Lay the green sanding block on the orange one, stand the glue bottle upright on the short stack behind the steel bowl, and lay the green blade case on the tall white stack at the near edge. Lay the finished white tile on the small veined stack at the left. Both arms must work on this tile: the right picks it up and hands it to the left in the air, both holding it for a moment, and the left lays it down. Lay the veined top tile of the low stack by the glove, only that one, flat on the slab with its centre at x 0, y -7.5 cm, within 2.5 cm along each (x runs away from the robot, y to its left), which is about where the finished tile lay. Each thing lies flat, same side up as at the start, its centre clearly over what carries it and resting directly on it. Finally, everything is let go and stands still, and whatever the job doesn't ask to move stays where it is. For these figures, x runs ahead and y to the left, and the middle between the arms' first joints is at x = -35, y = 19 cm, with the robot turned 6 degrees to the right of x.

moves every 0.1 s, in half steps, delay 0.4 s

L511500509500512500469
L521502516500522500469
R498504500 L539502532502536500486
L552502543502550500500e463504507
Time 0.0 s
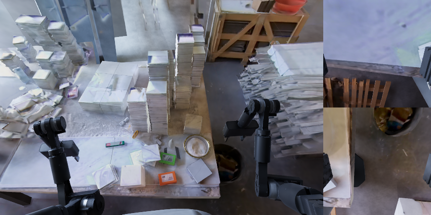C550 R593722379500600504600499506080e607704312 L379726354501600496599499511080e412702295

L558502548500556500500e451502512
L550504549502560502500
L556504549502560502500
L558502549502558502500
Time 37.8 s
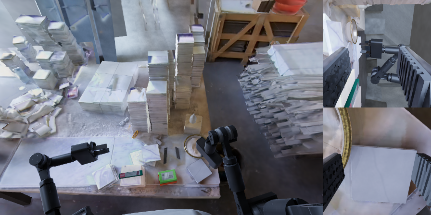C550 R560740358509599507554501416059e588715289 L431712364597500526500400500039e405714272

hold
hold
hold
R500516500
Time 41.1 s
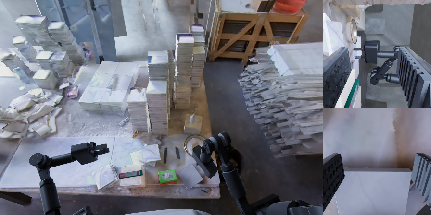C550 R552747349507600504551500414059e592716285 L431712364597500526500400500039e405714272

hold
R501496508503492492464
R501490516505482484464
R499480530511468471481
R498472542514460461500
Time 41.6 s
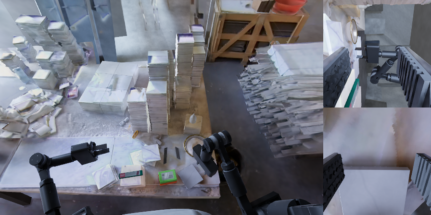C550 R552745350507600504551500414059e592715288 L431712364597500526500400500039e405714272

R496468548516456459500e517460582
R496466548516454459500e519456578
R499464550518452457500
R497466550518454457500
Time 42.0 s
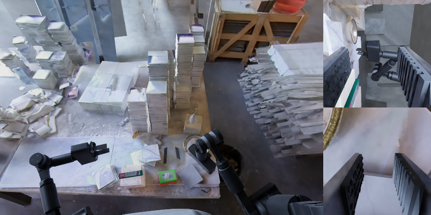C550 R552743354522597512565495424025e594712295 L431712364597500526500400500039e405714272

R498468548516454457500
R496466546516454457500
R496466546516454457500
R496468546516454457500
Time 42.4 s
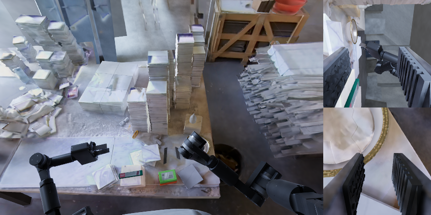C550 R552736363543583535583479449024e596704309 L431712364597500526500400500039e405714272

R496470542518454459500
R497472536518454459500
R494478518516454457500
R492482503516456457500
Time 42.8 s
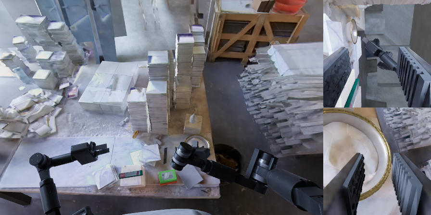C550 R550729373550562560586455475024e599697318 L431712364597500526500400500039e405714272

R486492479516454457500
R482500458516454457500e520478518
R477514426516456459500e505492507
R473520403514456459500
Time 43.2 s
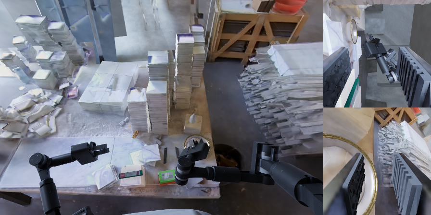C550 R549724379541538583572431496024e605691325 L431712364597500526500400500039e405714272

R467530382512454459500
R466532372514454459500
R464534370514456459500
R464536372514456461500
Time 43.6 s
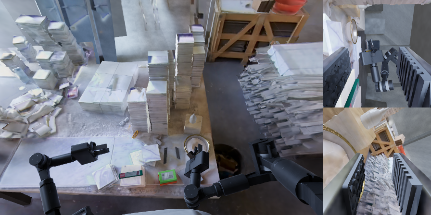C550 R546724368519516597545411506024e608688327 L431712364597500526500400500039e405714272

R476550389509464471500
R487564404506476478500
R501582426503488488500
R509596441
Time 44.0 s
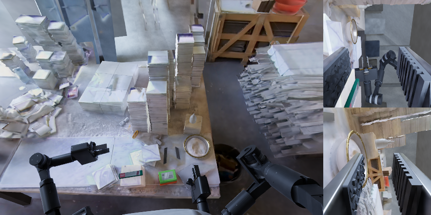C550 R538730342489504599513401506024e604693323 L431712364597500526500400500039e405714272

R509576465
R503552484
R500526496
R500506498
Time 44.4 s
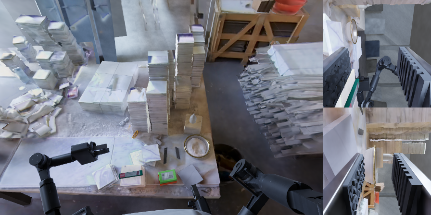C550 R537745325475502597499400502024e601701314 L431712364597500526500400500039e405714272

hold
hold
R489502511
R478504524
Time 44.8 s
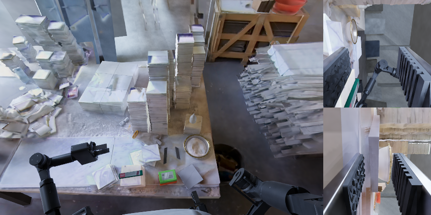C550 R538755322474502597498400502024e600705307 L431712364597500526500400500039e405714272

R481502532
R487500537
R491500531
R494498524
R497498512
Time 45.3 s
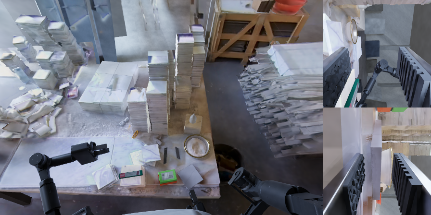C550 R535755324474503597499400503024e599705308 L431712364597500526500400500039e405714272

hold
hold
hold
R502500500498500500476
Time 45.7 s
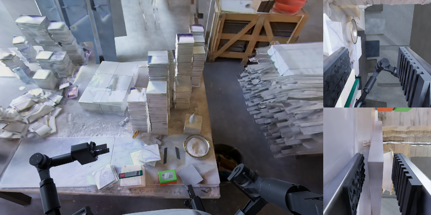C550 R533755330474503597499400503024e599703311 L431712364597500526500400500039e405714272

R502500500498500500476
R500500500500500500490
R500500500500500500490
R500500500500500500490
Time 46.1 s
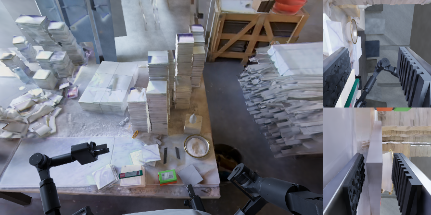C550 R533755330474503597499400503017e599703311 L431712364597500526500400500039e405714272

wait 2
R500484500
R500468500
R500464500
R500466502
R498482502
